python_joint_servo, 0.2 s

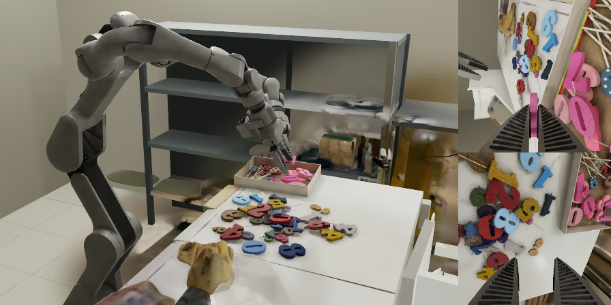R joints 70 -32 -136 -84 -14 31 22, 643 -63 193, 35 34 -87, -4 94 35, 59. L joints -14 69 88 -71 38 -52 16, 585 184 115, 41 -79 -46, -20 41 -89, 11. Camera 1018 -1670 832, -32 88 -34, 94 34 0
right.servo_j([1.215, -0.554, -2.373, -1.464, -0.245, 0.547, 0.386])
right.gripper.move(0.059)
left.servo_j([-0.247, 1.196, 1.540, -1.238, 0.666, -0.905, 0.274])
left.gripper.move(0.011)

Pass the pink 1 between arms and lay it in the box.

right.servo_j([1.234, -0.597, -2.375, -1.491, -0.267, 0.568, 0.391])
right.gripper.move(0.060)
left.servo_j([-0.239, 1.211, 1.548, -1.173, 0.708, -0.946, 0.321])
left.gripper.move(0.007)
